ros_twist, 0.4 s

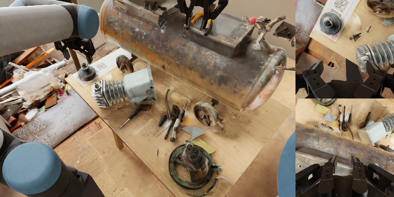R 441 -13 392, 7 2 -100, 11 99 3, 30. L 418 396 190, 0 -1 -100, 0 -100 1, 85. Camera -112 -17 729, 60 16 -79, 25 -97 -1

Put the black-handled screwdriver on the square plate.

right_twist: {linear: {x: -0.125, y: 0.115, z: -0.222}, angular: {x: 0.14, y: -0.08, z: -0.20}}
right_gripper: {position: 0.030}
left_twist: {linear: {x: 0.000, y: 0.000, z: 0.000}, angular: {x: 0.00, y: 0.00, z: 0.00}}
left_gripper: {position: 0.085}
